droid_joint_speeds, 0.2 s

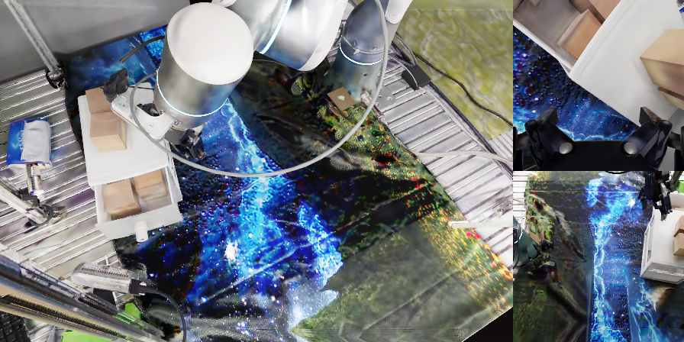R joints 20 -14 7 119 -33 35 17, 568 51 213, 16 -38 -91, 49 -78 40, 95. Camera 614 504 895, -24 -39 -89, -88 47 3

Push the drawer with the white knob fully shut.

[0.42, -0.38, -0.03, -0.08, -0.95, -0.03, 0.12, 0.00]
